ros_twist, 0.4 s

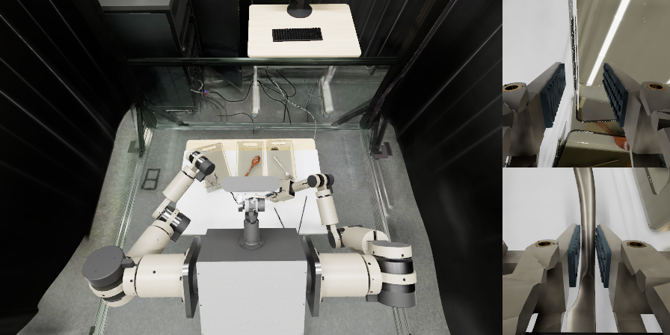R 417 -81 70, 11 58 -81, 98 -17 1, 12. L 495 184 101, 9 -19 -98, 96 29 4, 31. Camera -92 -6 1303, 48 1 -87, 0 -100 -1

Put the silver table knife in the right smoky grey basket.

right_twist: {linear: {x: -0.001, y: -0.001, z: 0.059}, angular: {x: 0.00, y: 0.00, z: 0.00}}
right_gripper: {position: 0.000}
left_twist: {linear: {x: 0.000, y: 0.000, z: 0.000}, angular: {x: 0.00, y: 0.00, z: 0.00}}
left_gripper: {position: 0.032}
